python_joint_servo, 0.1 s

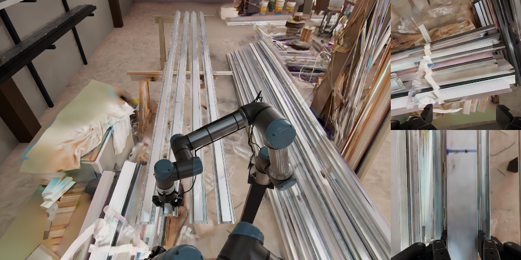R joints 125 -69 87 -108 -90 -71, 438 88 934, 0 0 -100, -96 -28 0, 42. L joints 72 -127 112 -103 -82 -15, 369 434 1175, 48 -1 -88, 2 100 -1, 88. Camera 167 571 1920, 21 -72 -67, -96 -29 1
right.servo_j([2.182, -1.199, 1.513, -1.885, -1.576, -1.243])
right.gripper.move(0.042)
left.servo_j([1.253, -2.219, 1.959, -1.791, -1.440, -0.270])
left.gripper.move(0.088)

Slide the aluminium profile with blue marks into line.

right.servo_j([2.197, -1.190, 1.506, -1.886, -1.575, -1.229])
right.gripper.move(0.001)
